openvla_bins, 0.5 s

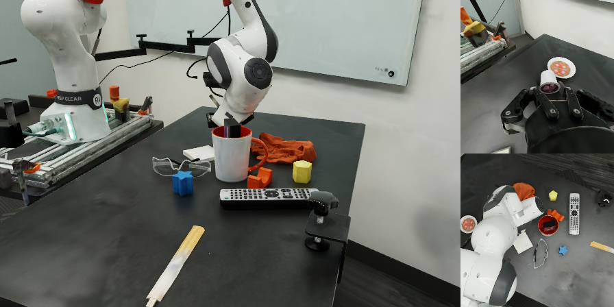R -20 -83 1149, -25 28 93, 95 -11 29, 51. Camera 387, 0 -92 -38

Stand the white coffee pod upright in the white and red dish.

129 108 118 85 121 108 31
